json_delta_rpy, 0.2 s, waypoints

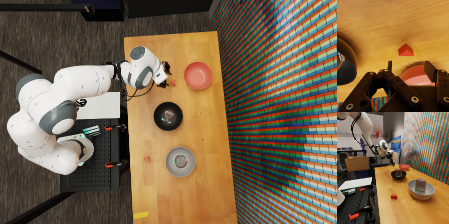R 507 400 99, 38 -8 -92, 23 97 1, 64. Camera 502 87 1246, 0 11 -99, 100 1 1

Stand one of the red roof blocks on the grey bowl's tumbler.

{"arm": {"position": {"x": 2.7, "y": 7.6, "z": -4.9}, "rotation": {"roll": -0.8, "pitch": -0.9, "yaw": 1.5}, "grip": 0.74}}
